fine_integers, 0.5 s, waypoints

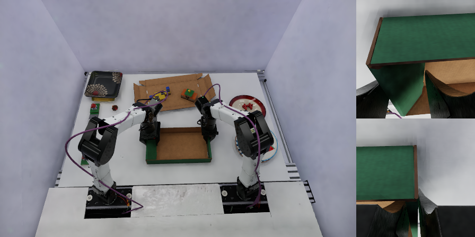R 262 -167 22, -2 -3 -100, 0 -100 3, 8. L 252 121 30, -1 -6 -100, -1 -100 6, 47. Camera -158 4 953, 51 -2 -86, -3 -100 1
26225,-16715,2237,31124,7,-315,814,25223,12102,3040,30807,-213,-82,4709

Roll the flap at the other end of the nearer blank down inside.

26135,-16443,2137,31191,-75,-360,0,25610,12045,2847,30878,-139,50,4643
